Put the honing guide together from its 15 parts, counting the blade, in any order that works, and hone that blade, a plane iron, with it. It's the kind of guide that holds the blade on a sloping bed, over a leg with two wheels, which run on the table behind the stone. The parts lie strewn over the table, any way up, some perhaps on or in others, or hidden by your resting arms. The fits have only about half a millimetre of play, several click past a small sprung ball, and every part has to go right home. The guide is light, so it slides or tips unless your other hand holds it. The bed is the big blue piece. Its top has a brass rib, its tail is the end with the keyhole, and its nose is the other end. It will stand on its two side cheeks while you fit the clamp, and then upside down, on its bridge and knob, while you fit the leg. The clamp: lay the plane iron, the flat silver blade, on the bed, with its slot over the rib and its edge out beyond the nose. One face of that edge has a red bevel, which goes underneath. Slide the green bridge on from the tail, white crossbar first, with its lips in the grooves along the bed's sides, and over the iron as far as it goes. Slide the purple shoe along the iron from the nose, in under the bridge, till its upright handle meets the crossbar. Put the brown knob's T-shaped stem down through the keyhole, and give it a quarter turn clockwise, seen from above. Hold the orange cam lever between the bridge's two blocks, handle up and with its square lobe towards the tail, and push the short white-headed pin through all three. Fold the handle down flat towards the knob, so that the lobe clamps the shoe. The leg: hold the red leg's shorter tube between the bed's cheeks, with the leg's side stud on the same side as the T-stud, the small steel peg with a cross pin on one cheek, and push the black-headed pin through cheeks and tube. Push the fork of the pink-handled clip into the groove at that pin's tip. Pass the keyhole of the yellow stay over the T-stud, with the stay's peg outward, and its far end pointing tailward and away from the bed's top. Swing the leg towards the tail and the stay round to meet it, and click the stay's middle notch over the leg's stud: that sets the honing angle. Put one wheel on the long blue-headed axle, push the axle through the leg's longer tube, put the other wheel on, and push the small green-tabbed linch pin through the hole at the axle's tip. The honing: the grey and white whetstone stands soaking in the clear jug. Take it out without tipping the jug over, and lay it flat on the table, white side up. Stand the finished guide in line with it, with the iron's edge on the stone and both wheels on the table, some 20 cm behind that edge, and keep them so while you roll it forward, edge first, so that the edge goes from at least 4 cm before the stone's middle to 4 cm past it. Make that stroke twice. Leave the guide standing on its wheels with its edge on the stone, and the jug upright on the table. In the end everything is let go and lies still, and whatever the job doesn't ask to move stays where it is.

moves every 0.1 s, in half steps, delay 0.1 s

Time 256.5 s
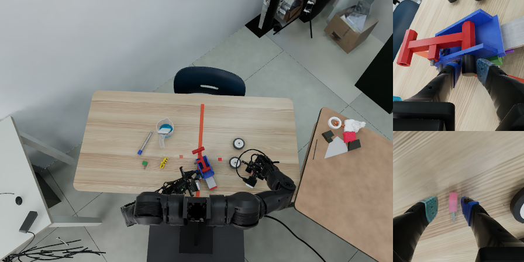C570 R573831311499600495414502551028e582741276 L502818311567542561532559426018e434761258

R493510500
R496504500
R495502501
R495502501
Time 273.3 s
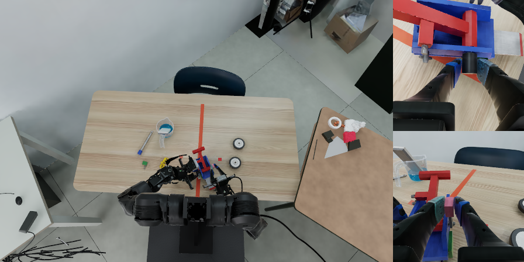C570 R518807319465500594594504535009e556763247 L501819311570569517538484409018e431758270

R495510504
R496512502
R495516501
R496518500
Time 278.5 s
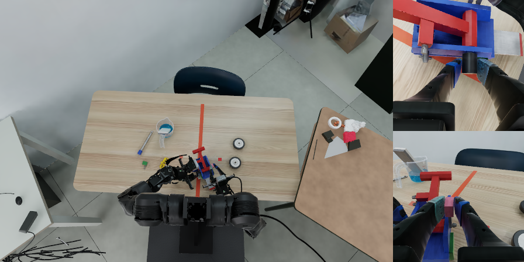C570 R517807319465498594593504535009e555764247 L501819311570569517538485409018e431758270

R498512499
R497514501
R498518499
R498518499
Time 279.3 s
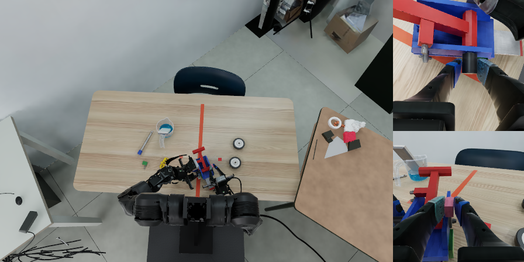C570 R517810319465497593593504535009e552765250 L501819311570569517538484409018e431758270

R499504497
R499504497
hold
hold
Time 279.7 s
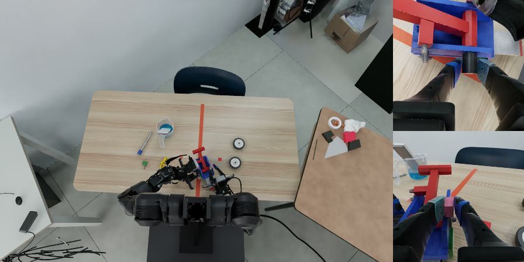C570 R517811319465498593593504536009e552765250 L501819311570569517538484409018e431758270

hold
R500506500
R500512500
R500510500
R500510500
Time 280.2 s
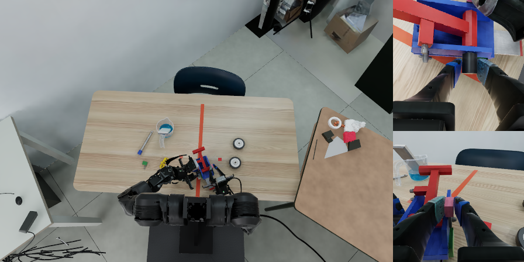C570 R517811319464496593593504536009e551766250 L501819311570569517538484409018e431758270

R500510500
R501510498
R501510498495500497492
R501510498495500497492
R500500500500500500492
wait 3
R502498501
R501494503503500502492
R501494503502500501516
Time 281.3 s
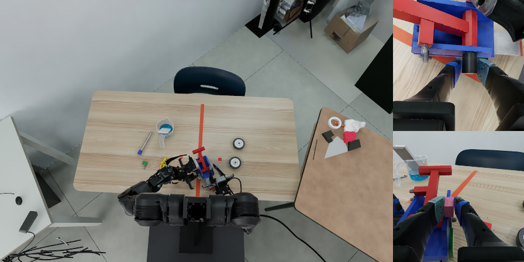C570 R517811319464495593593504536009e551766251 L501819311570569517538485409018e431758270

R501494503503502499516
R501494503503502499512
R502494501
R502494501
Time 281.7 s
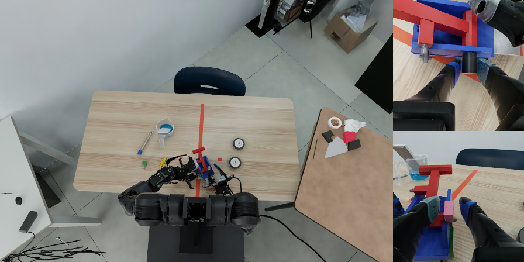C570 R517811319464496593593504536024e551766251 L501819311570569517538484409018e431758270

R502494501
R502496501
hold
hold
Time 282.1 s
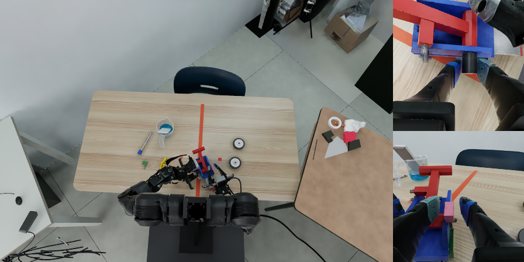C570 R517811319464495593593504536024e551766250 L501819311570569517538484409018e431758270

R510500483
R515502470
R515508465
R512506479
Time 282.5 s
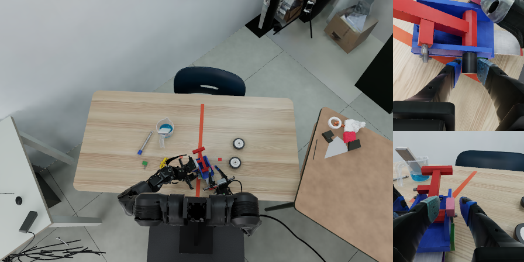C570 R518810316465494593593504536024e552765249 L501819311570569517538484409018e431758270

R509504484
R510504483
R508504482
R507504483
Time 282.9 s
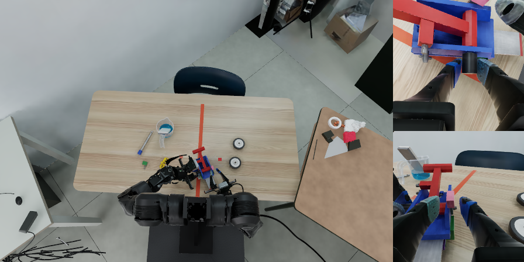C570 R519811313465494593593504535024e552765247 L501819311570569517538484409018e431758270

R509504484
R509502484
R509504484
R506504490
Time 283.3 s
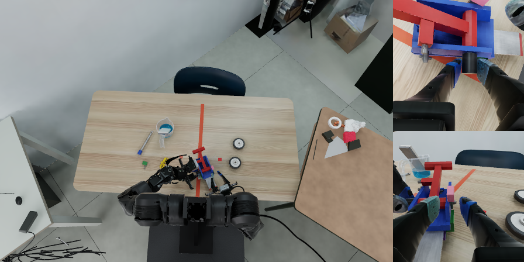C570 R521811310465494593593504535024e553764246 L501819311570569517538484409018e431758270

R502502497
hold
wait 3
L500500500500500500516
L500500500500500500516
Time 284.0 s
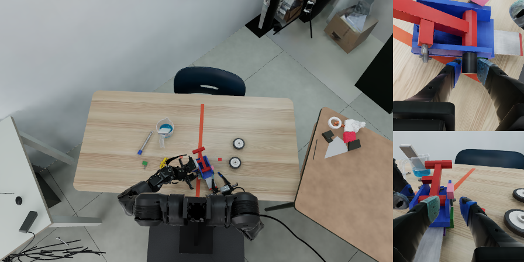C570 R521811309465495593593504535024e553764245 L501819311570569517538484409019e431758270

L500500500500500500512
hold
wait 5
L482486494
L465472489497500501500
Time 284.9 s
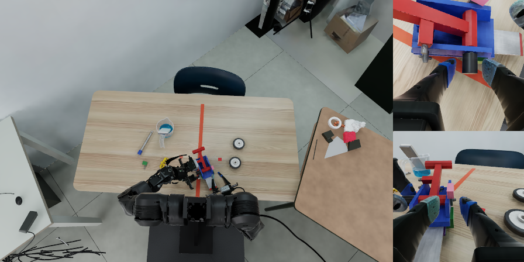C570 R521811309465495593593504535024e553764245 L501819311570569517537485409032e430758270

L451466488
L445466487
L464480491
L479498492
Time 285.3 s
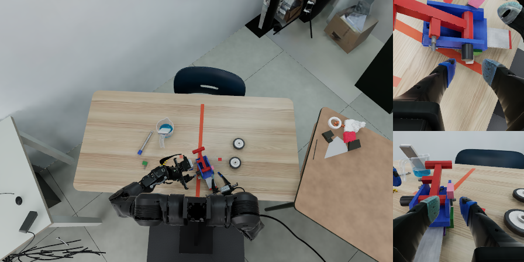C570 R521811309465495593593504535024e553764245 L495812309571569517538484409032e424753268

L491504495
L496502495
L497502498
L497502498
L497502498
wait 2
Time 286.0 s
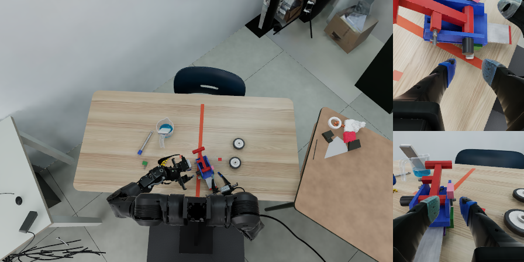C570 R521811309465495593593504535024e553764245 L493812309570569517538484409032e423752267

L481502510498504515500
L461504519495506529500
L456500532497506533500
L456496537499506534500
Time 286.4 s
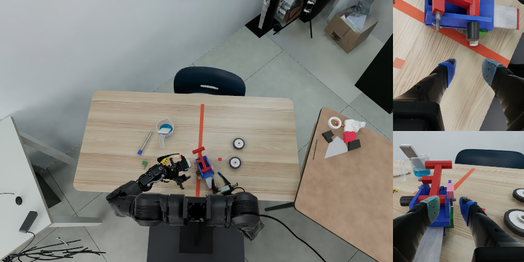C570 R521811309465495593593504535024e553764245 L488814309560579511537485409032e422751269

L457498535498508536500
L457498535496508535500
L460498533497508533500
L462498534497508533500
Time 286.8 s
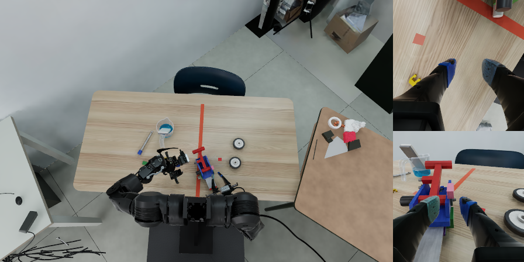C570 R521811309465495593593504535024e553764245 L477814314537593506536491407032e423750275

L463500532497508533500
L463500532497508533500
L464500530496508535500
L463500532496508535500
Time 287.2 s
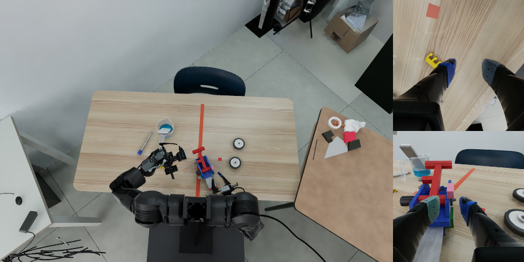C570 R521811309465495593593504535024e553764245 L467816318512599500533496406032e425750281

L486498524499506518500e511488537
L488498521500504516500e510486536
L477498524500504521500
L475498527499504522500
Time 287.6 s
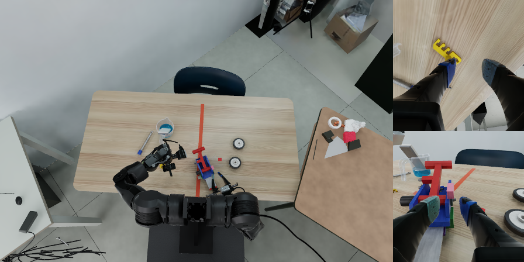C570 R521811309465495593593504535024e553764245 L461816321496600496530497405032e428748287

L492498518500504512500
L496498514499504509500
L491500511498504511500
L490500513500504512500
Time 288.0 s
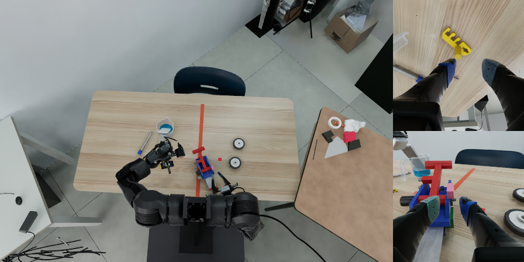C570 R521811309465495593593504535024e553764245 L457817324485599494529499404032e430748290

L493500512501504510500
L493500512498504511500
L491500511498504511500
L497498510500502507500
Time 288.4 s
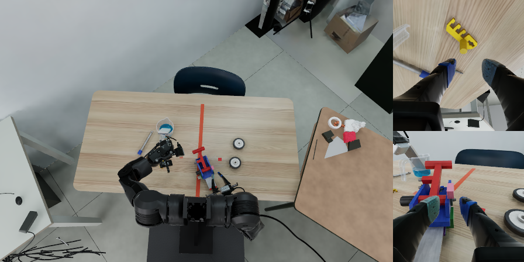C570 R521811309465495593593504535024e553764245 L454817325478597493528499404032e432748291

L500498507
L503498506
L504498505
L504498505
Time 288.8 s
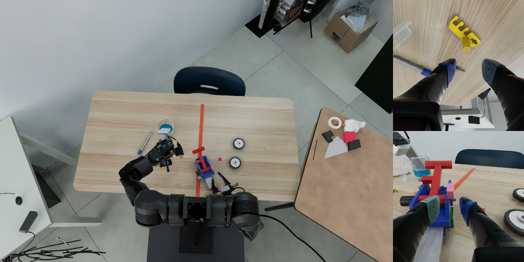C570 R521811309465495593593504535024e553764245 L454817326476597493528500404032e432748292

L504498505
L502500504
hold
hold
hold
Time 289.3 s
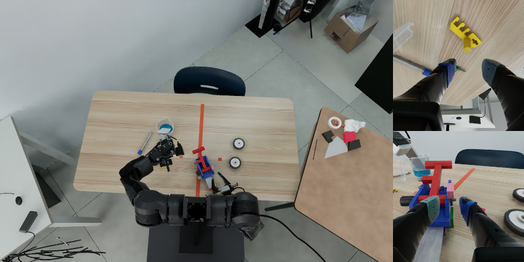C570 R521811309465495593593504535024e553764245 L454817326475597493527500404032e433748292

hold
L501506498
L499512497
L499516495
L499516495498502499500
L500518493
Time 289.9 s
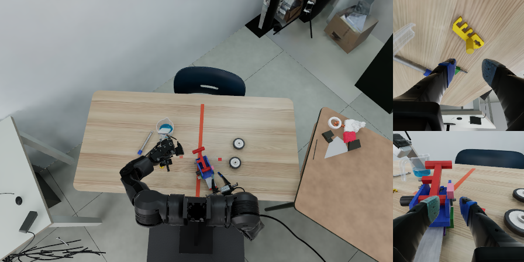C570 R521811309465495593593504535024e553764245 L454818327475597494527501404032e433749292

L500518493
L498518492
L499518490
L498518492
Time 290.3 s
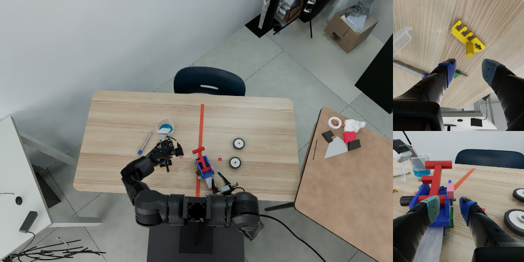C570 R521811309465495593593504535024e553764245 L453821326475597494526501404032e434749292

L500520493
L497518494
L498518492
L498518492498502499500
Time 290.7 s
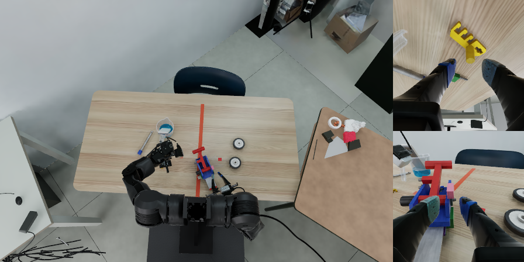C570 R521811309465495593593504535024e553764245 L452824326475597494526501404032e435750292

L498518492
L498518492
L497518494
L500514493
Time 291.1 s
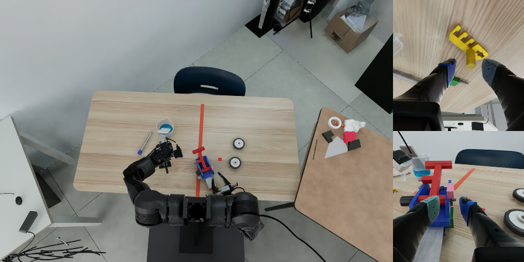C570 R521811309465495593593504535024e553764245 L452827326475597494526501403032e435751292

L501508494
L503504495
L503502495
L501502494
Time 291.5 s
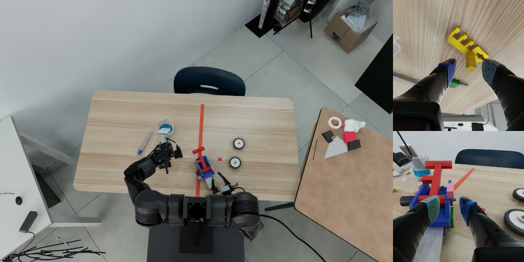C570 R521811309465495593593504535024e553764245 L452828326475597494526501403032e436751292

L500504496
L499502495
L501500498
L498500499
L498500499500500500468
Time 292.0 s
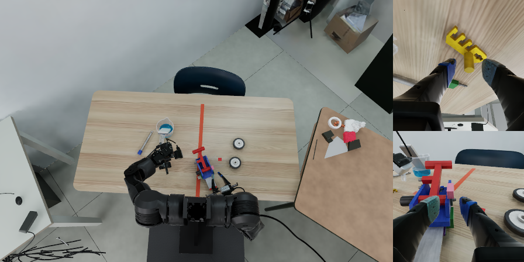C570 R521811309465495593593504535024e553764245 L452828325475597494525500403032e436751292

L498500499500500500468
L500500500500500500483
L500500500498500499490
L500500500500500500490
